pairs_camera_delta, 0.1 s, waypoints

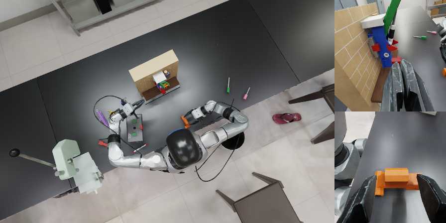R 122 54 1155, -76 51 41, -49 -86 17, 50. L -127 -54 1014, 81 -56 17, 57 82 -1, 0. Camera 1189, -1 -22 -98

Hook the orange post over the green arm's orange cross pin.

R: position x=-5 y=+5 z=+3 rotation rx=+0.3 ry=-0.3 rz=-0.3 grip=+1 | L: position x=+5 y=+0 z=-6 rotation rx=+2.2 ry=+0.4 rz=+0.8
